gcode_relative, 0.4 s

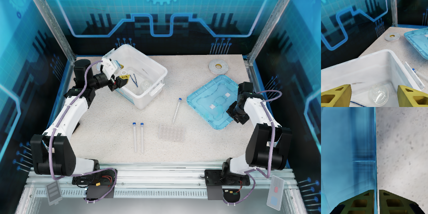R 275 -373 78, 17 -13 -98, -77 -64 -5, 2. L 390 162 290, 61 -76 -24, -79 -57 -20, 46. Camera -169 0 953, 50 0 -87, 0 -100 0

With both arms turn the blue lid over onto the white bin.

T1 G91 G1 X18.7 Y20.2 Z6.3 A11.2 B-5.4 C8.5 S0.0
T2 G91 G1 X1.4 Y-42.8 Z13.6 A6.7 B-9.7 C-10.3 S45.6
